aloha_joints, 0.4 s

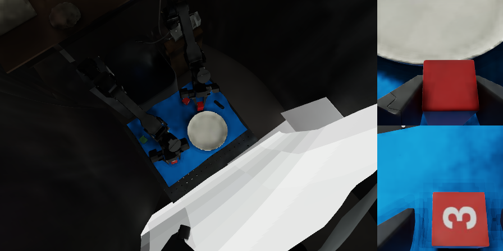R joints 13 145 122 -29 18 21, 623 -162 25, 63 -17 -76, -24 -97 1, 53. L joints -14 111 65 3 8 7, 481 100 55, 67 -32 -67, -42 -91 1, 25. Camera 681 -114 1046, -15 10 -98, 58 82 0
[-0.252, 1.939, 1.140, 0.053, 0.145, 0.116, 0.30, 0.224, 2.539, 2.132, -0.507, 0.309, 0.360, 0.62]

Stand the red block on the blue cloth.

[-0.251, 1.946, 1.134, 0.060, 0.146, 0.122, 0.18, 0.224, 2.549, 2.146, -0.508, 0.306, 0.362, 0.62]
